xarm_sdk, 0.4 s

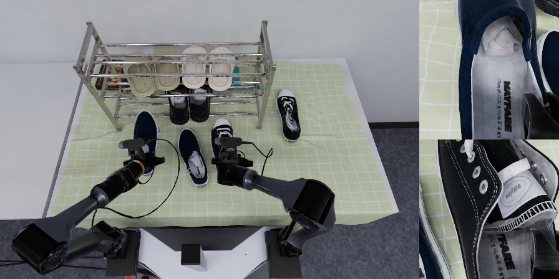R 279 -120 120, 54 -18 -82, -13 -98 13, 7. L 284 190 140, 67 -14 -73, 1 -98 19, 10. Camera -116 -35 1015, 47 1 -88, -1 -100 -1
right.set_servo_cartesian([279.1, -120.3, 119.6, 171.3, -33.8, -2.9])
right.set_gripper_position(60)
left.set_servo_cartesian([284.2, 189.7, 140.5, 165.2, -40.7, 10.6])
left.set_gripper_position(89)

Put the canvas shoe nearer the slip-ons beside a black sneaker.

right.set_servo_cartesian([286.0, -123.6, 151.0, 173.3, -36.0, -6.4])
right.set_gripper_position(0)
left.set_servo_cartesian([284.3, 189.6, 140.5, 165.2, -40.7, 10.6])
left.set_gripper_position(0)
